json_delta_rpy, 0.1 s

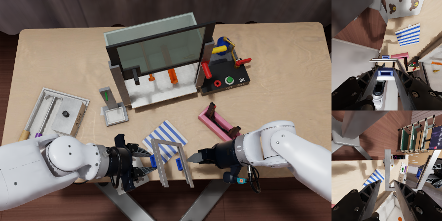R 304 -79 163, 1 74 -67, -1 67 74, 29. L 299 33 212, 4 -74 -67, 97 19 -16, 34. Camera 174 7 990, 32 -2 -95, -5 -100 0

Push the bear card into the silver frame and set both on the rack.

{"right": {"grip": 0.36}, "left": {"position": {"x": 3.2, "y": 4.7, "z": 2.4}, "rotation": {"roll": 3.7, "pitch": 1.4, "yaw": 3.3}, "grip": 0.00}}
